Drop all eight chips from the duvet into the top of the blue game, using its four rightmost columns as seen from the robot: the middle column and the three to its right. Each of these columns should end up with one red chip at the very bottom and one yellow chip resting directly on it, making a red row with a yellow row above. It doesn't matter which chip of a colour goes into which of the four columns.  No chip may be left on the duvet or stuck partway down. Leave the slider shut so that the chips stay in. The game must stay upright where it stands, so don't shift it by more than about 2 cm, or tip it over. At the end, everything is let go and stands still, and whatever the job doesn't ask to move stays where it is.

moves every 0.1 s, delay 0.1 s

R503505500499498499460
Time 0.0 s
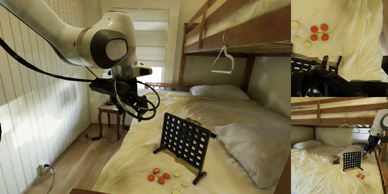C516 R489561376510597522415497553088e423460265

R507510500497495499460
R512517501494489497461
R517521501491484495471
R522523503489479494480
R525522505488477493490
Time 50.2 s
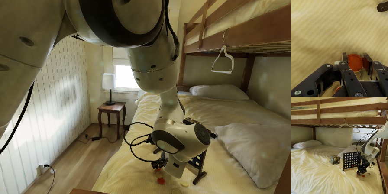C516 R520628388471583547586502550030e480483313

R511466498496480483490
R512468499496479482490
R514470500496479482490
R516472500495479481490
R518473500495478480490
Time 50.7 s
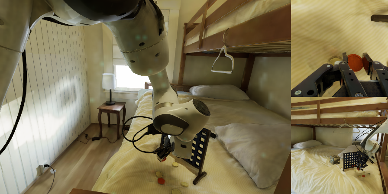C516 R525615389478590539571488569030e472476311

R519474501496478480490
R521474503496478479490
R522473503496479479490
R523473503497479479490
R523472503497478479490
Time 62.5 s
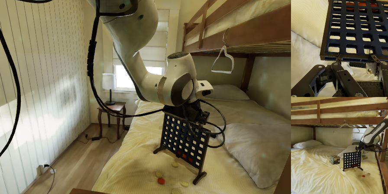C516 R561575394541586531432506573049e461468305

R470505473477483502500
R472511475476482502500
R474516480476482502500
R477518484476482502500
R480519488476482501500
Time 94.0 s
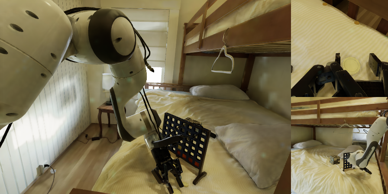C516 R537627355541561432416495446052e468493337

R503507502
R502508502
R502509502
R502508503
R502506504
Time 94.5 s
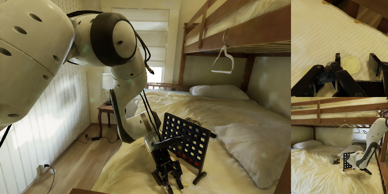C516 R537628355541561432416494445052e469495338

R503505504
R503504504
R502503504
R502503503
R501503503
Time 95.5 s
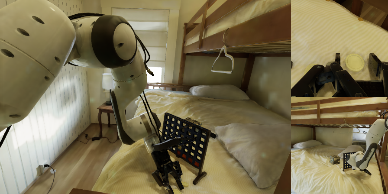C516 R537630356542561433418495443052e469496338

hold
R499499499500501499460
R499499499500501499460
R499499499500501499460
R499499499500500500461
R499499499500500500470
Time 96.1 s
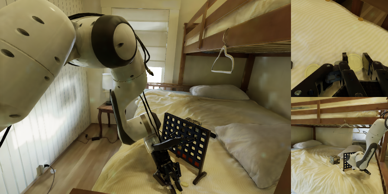C516 R537630356542561433418495444030e469496338

R499499499500500500470
R498491502502502500470
R498483505505504499490
R499473510510508499490
R499464513515511499490
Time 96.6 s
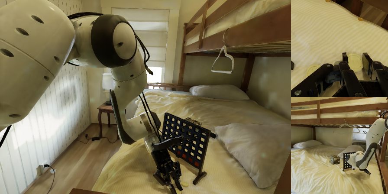C516 R538629357542562434417498445030e468494338

R500460516520515499490
R502459515524517499490
R502461514525518499490
R502463512526518500490
R501465513525518500490
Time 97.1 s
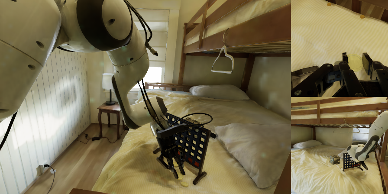C516 R541616365536574443409514461030e467486331

R501465514525518500490
R500466515525518499490
R499466516525518499490
R499466516526518499490
R498465516526518499490
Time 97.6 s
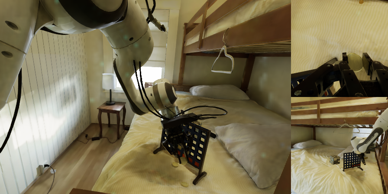C516 R545604372529587461404526487030e465478321

R498464515525517499490
R497463515525517499490
R496463515525517499490
R496463515525517499490
R496463515525517499490
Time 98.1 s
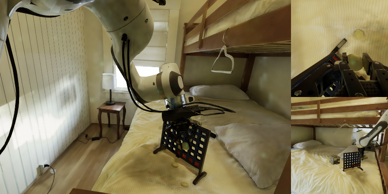C516 R548592380528595484406530516030e462471313

R496463515525517499490
R496463515525517498490
R497463516524517498490
R498464516524517498490
R499465517524517499490
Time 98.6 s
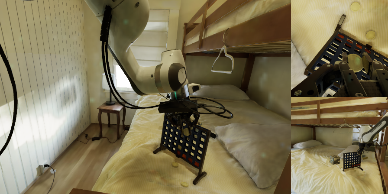C516 R550580388531595507414525544030e457467306

R503467518524517499490
R507469519524517499490
R511476520523516498490
R512483518520514499490
R510489513515511499490
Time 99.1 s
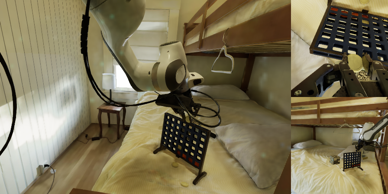C516 R553569397539588527426512566030e455465303

R511498510512509500490
R511504509509507500490
R512508508508506500490
R511509507506505500490
R509507504504503500490
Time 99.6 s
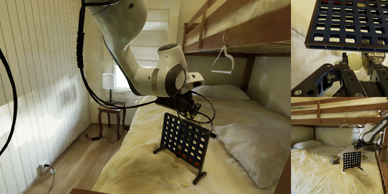C516 R556568401543583535433503575030e457466305

R508506503503502500490
R507505503503502500490
R507506503503502500490
R507507503503502500490
R506506502
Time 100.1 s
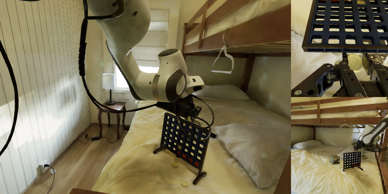C516 R557571402544582537435501576030e458467307

R505504502
R504501501
R504500501
R504499501
R504499501
R504499501
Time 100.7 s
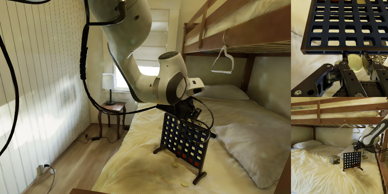C516 R558572403545581537436500577030e459468307

R503499501
R503500501
R503500501
R502500501
R502500501
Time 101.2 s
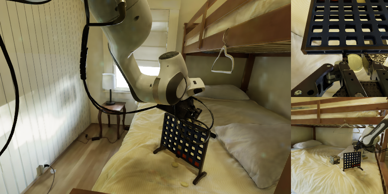C516 R558572403545581537437499577030e459468308

hold
hold
R500502499
R500504498
R499505498499500501490
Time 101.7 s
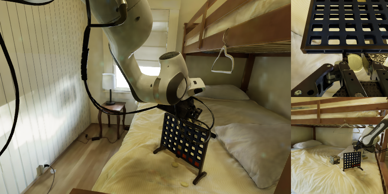C516 R559573403545581537436500577030e460468308

R499506498
R499507498
R498507498499499501490
R499505499
R499503499
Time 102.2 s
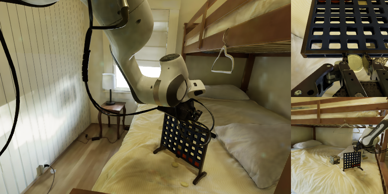C516 R559575402544582537436500577030e460469309

R498501501
R497500501
R497499502
R497499502
R498499501
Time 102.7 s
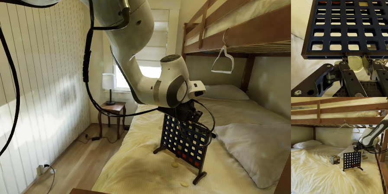C516 R559575402544582537436500577030e461469309

hold
hold
hold
hold
hold
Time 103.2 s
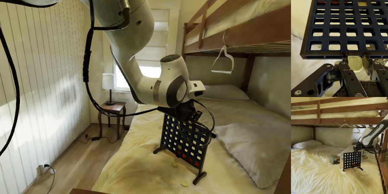C516 R558575403543582537436500577030e461469309

R499500499499500500514
R499500499499501500512
R499500499499501500512
R499499499499501500505
R497496497498498499500
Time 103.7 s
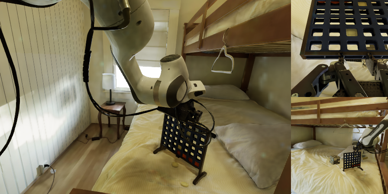C516 R558575403543582537436500577042e461469309

R494493494496496498500
R490491489492491495500
R486489484489486493500
R482491480486483492500
R478494476484480491500
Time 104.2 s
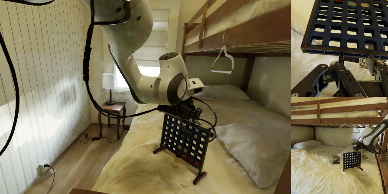C516 R557573402544582536429508570042e460468307

R477500474483479491500
R476504474483478490500
R477508476483478490500
R478511477483478490500
R480513480483478491500
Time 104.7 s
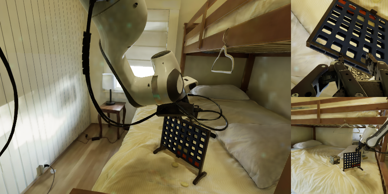C516 R552574397546583531416529546042e456466304

R482514482483478491500
R484515485483478490500
R485516486483478490500
R486518488484478490500
R488519491484478490500
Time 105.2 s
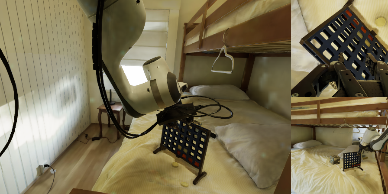C516 R548580393548584526412546514042e456465304

R490521493484478490500
R492523496483478490500
R493524498483478491500
R494525500483478490500
R496524502484478490500
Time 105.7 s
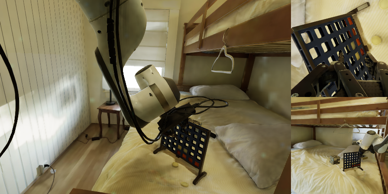C516 R544587390552583523419556480042e456466306

R498523503484478489500
R499523504484478490500
R499523505484478490500
R498524506484478490500
R498524506484477489500
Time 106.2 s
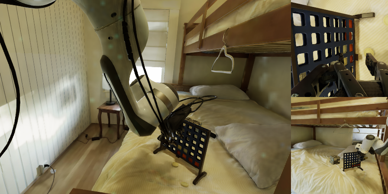C516 R543594390555581521434558451042e458468310

R497524506484477489500
R497524506484478490500
R497525506484478490500
R496525506484478490500
R496525506484477490500
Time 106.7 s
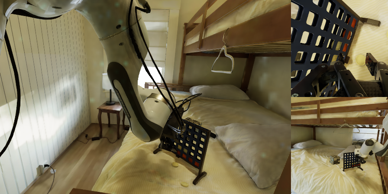C516 R542601391560578521459552425042e460471315

R495526506484477490500
R495526506484477491500
R495526506484477491500
R495527507484477491500
R495527507484477491500
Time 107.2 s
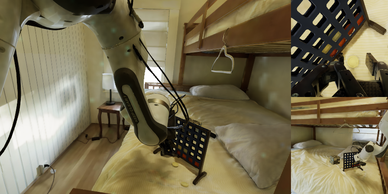C516 R541610392564574523491536407042e461475322

R495528507483477491500
R495529508483477491500
R496528508485479491500
R497526508487481493500
R497522506489485495500
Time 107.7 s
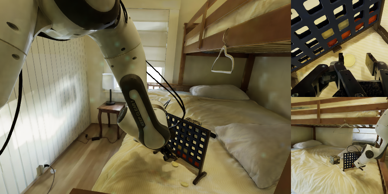C516 R541617394566570526520516403042e462480327

R498519506491488497500
R498517505493490497500
R498516505494491498500
R497514503495493499500
R497514503496494500500
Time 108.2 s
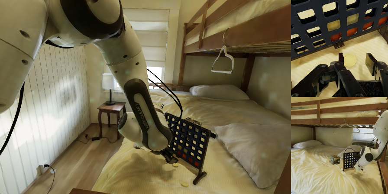C516 R542621395567569527532506405042e462483331

R497515503497494500500
R497513502497495500500
R496512501498497501500
R495510501
R494509501
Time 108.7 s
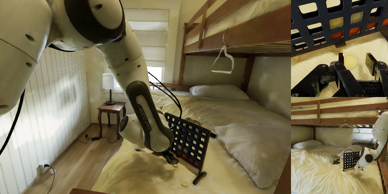C516 R543624396567568528536502407042e463485332

R494508500
R494508500
R494507500
R496505500
R497503500
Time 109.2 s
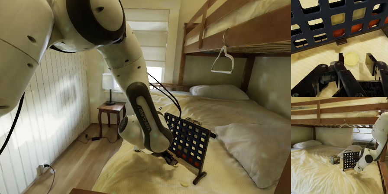C516 R542625396567569528537502407042e463486333

hold
hold
hold
hold
hold
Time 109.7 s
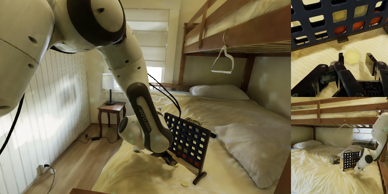C516 R541626396566569528538502408042e463486333

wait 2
R501500498
R505505500
R507509502
R509512504
R508513505
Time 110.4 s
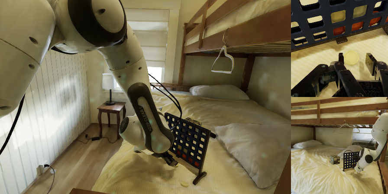C516 R542626396566569528538502407042e464487334

R507513506
R506511506
R506510506
R505509506
R504509505
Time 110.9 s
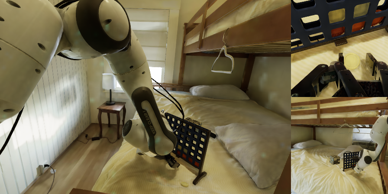C516 R545630397566570528538501407042e466490335

R503507505
R501506504
R500504503
R499503503
R499502502
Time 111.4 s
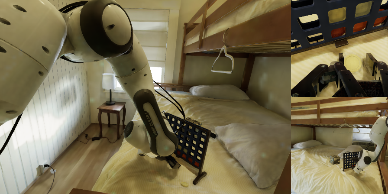C516 R546631398566570528538501407042e467492336

R499502502
R499502502
hold
hold
hold
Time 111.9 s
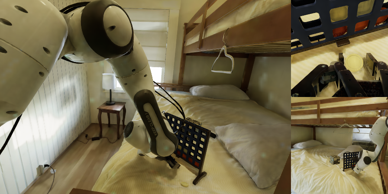C516 R546632398566570528538502407042e467492336

hold
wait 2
R500499500500501499460
R500500500500501499460
R501500500500501499461
R501500500500501499470
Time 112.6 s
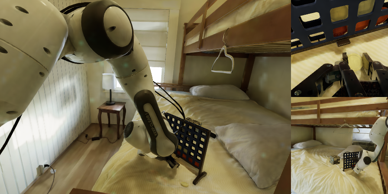C516 R546632398566570528538502407030e468492336

R501500500500501499470
R501500500500501499470
R497495496502503500490
R493490493504505502490
R487484488507510504490
R483477483510514506490
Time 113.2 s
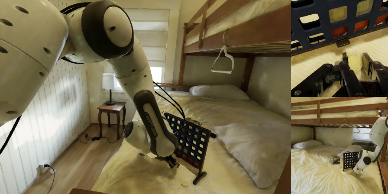C516 R546632398566570528536504407030e468492337

R480471478513517508490
R479466475514519509490
R480464472515521510490
R480463471515522510490
R480463471516522511490
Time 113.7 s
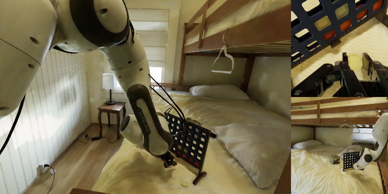C516 R541626394565571525512523403030e465485331

R480464471516522511490
R481464471516521512490
R481464472516521512490
R483464473516521512490
R484463474517521511490
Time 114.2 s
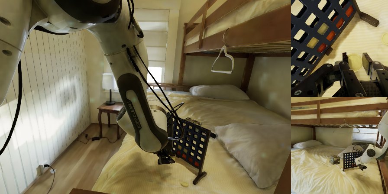C516 R538616388563574522482542411030e462477322

R485463476517521511490
R486463477517521511490
R488462479516521512490
R491462480516521512490
R494462482516521511490
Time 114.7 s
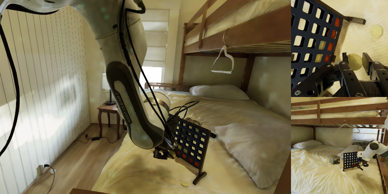C516 R536605383560578521454555430030e459470312

R496463483516520511490
R498464486516520511490
R500465488516520511490
R502466490516519511490
R504467492516518510490
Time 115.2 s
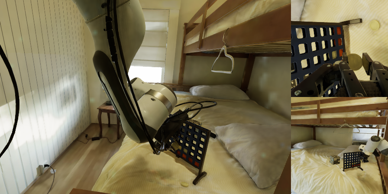C516 R538594381555580521430559460030e456465304

R505468493516518510490
R506469495515518510490
R507470497515518510490
R507471498515518510490
R508472500515517509490
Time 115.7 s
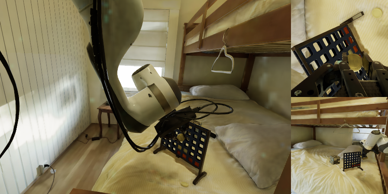C516 R543584382551583523416554495030e454464299

R509473501515517509490
R510474503515517509490
R512474505515518509490
R514474508515518509490
R516475510515518508490
